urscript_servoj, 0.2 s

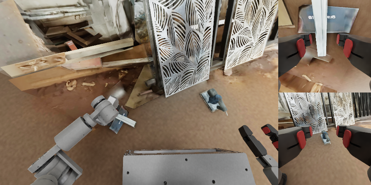R joints 20 -107 93 113 -35 30 -158, 278 -434 318, 93 2 -38, 2 -100 0, 106. L joints -108 -72 140 -87 -22 87 71, 408 387 17, 2 6 -100, -86 50 1, 106. Camera 261 199 941, 35 -2 -94, -2 -100 2
servoj([0.3429, -1.8736, 1.6303, 1.9649, -0.6181, 0.5193, -2.7642]) # right
rq_move(0) # right
servoj([-1.8776, -1.2607, 2.4462, -1.5226, -0.3784, 1.5181, 1.2427]) # left
rq_move(0) # left

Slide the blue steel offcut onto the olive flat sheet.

servoj([-1.8697, -1.2661, 2.4469, -1.5329, -0.3701, 1.5265, 1.2193]) # left
